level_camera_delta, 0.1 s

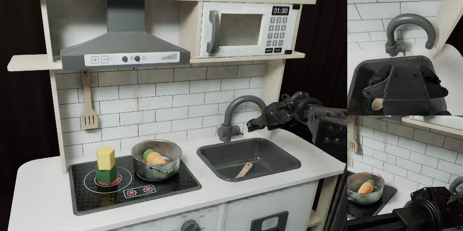R 237 307 701, -21 61 76, 97 0 26, 49. Camera 455, 1 38 93, 100 -3 0

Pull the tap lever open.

done
